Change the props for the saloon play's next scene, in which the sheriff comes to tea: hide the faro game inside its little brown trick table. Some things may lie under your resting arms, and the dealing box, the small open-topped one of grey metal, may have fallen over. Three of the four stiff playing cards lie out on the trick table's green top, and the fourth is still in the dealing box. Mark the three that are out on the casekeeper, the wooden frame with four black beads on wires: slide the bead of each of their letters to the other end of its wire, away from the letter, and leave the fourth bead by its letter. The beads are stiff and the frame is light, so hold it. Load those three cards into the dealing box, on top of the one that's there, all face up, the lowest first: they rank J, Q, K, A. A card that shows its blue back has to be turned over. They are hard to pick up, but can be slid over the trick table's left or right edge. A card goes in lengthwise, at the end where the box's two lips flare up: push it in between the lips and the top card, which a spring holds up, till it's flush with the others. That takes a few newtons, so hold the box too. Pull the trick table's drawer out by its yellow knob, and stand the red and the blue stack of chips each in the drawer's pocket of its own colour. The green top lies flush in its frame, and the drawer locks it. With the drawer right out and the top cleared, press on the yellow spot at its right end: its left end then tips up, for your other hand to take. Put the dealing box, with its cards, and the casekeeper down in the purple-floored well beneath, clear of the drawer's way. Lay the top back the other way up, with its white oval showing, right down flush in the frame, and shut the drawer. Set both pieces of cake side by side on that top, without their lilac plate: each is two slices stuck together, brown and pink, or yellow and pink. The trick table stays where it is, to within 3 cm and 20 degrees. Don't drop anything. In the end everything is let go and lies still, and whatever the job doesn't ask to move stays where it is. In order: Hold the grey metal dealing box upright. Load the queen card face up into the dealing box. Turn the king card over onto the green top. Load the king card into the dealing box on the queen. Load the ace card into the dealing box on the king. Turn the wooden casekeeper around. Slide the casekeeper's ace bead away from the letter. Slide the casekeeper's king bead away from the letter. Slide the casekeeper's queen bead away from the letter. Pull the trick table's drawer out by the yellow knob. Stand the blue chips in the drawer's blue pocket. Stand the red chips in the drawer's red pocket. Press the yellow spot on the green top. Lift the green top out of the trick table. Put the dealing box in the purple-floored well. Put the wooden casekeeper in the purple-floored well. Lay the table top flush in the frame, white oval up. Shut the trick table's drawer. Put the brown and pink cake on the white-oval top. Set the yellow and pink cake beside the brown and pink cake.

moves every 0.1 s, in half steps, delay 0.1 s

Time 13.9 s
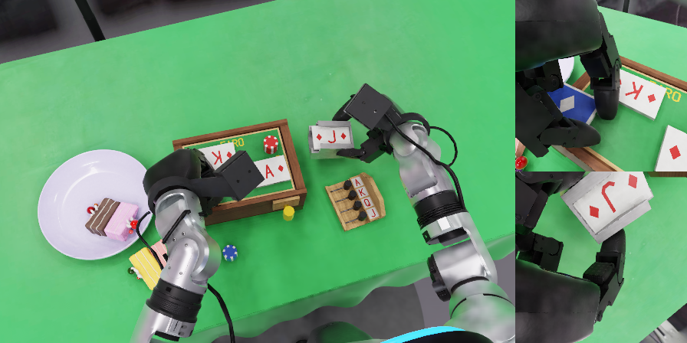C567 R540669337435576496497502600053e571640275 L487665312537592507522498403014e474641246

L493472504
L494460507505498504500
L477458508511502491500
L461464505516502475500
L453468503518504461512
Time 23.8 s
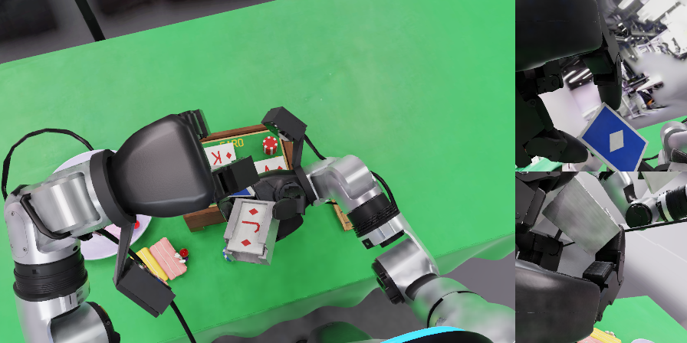C567 R504631291469434431408538505055e554642276 L494606294533576556407535508044e457618251

L498490501
L498492499
L500494500
L501496498
hold
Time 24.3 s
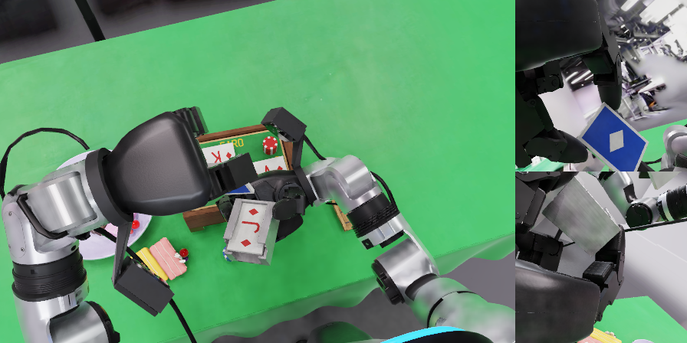C567 R504631291469434432408538505055e554642276 L494605295534575556407537507044e457618251

hold
hold
hold
R508500500512508493490
R517500499522518488490
R521496500532524483490
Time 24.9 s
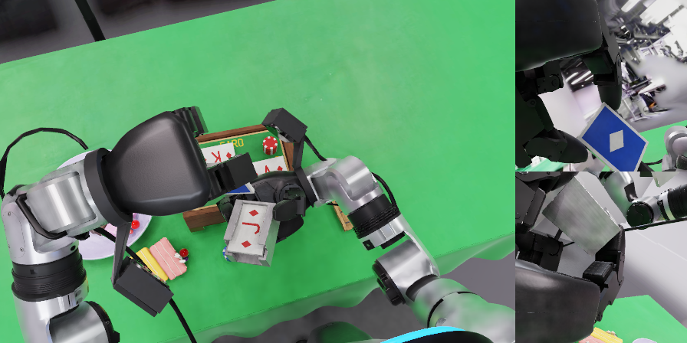C567 R505631291467436431409540507055e555642275 L494605294535575556407537508044e457618251

R520494502535526481490
R520494504535526479490
R520498502535526481490
R522502504535526479490
R522504504535528479490
